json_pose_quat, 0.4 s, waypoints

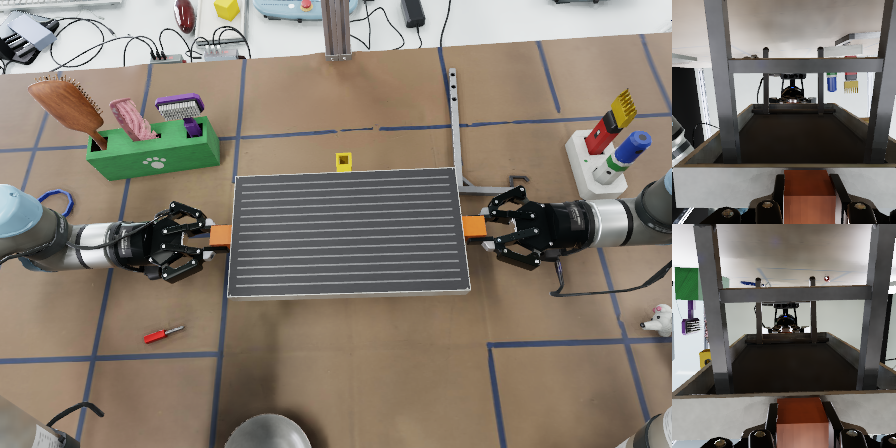R 470 -205 167, -1 100 0, -100 -1 -6, 34. L 473 201 167, 1 -100 1, 100 1 7, 34. Camera 203 -18 813, 41 4 -91, -2 -100 -6
{"right": {"position": [0.470, -0.205, 0.167], "rotation": [0.511, -0.517, 0.483, 0.489], "gripper": 0.034}, "left": {"position": [0.473, 0.201, 0.167], "rotation": [0.520, 0.513, 0.484, -0.483], "gripper": 0.034}}

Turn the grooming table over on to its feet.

{"right": {"position": [0.470, -0.205, 0.143], "rotation": [0.498, -0.503, 0.496, 0.503], "gripper": 0.000}, "left": {"position": [0.473, 0.201, 0.143], "rotation": [0.506, 0.499, 0.498, -0.497], "gripper": 0.000}}
